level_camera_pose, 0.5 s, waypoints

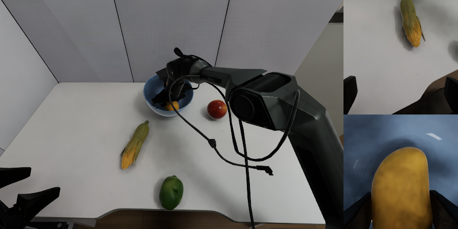R -21 478 476, -18 94 29, 85 0 53, 58. L -280 336 107, 37 71 59, 89 -10 -44, 95. Camera 523, -1 76 65, 100 2 0
R495619369482594529585500553058 L430584277537571559589490456095

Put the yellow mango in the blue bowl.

R499601371480592535586499552073 L452587276519593531582502443093
